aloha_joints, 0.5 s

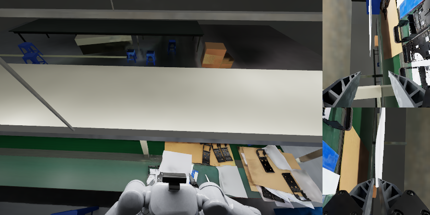R joints -120 -31 30 -103 -39 34 -63, 199 -183 162, 95 28 -10, 10 5 99, 6. L joints 147 -49 -61 -100 73 18 55, 143 137 163, 91 -41 -8, -7 4 -100, 46. Camera -58 56 1340, 65 2 -76, 4 -100 0
[2.564, -0.863, -1.064, -1.741, 1.276, 0.312, 0.956, 0.55, -2.091, -0.533, 0.532, -1.792, -0.679, 0.599, -1.108, 0.07]

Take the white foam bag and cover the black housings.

[2.527, -0.910, -1.026, -1.753, 1.310, 0.334, 0.924, 0.55, -1.954, -0.634, 0.400, -1.784, -0.847, 0.629, -0.984, 0.00]
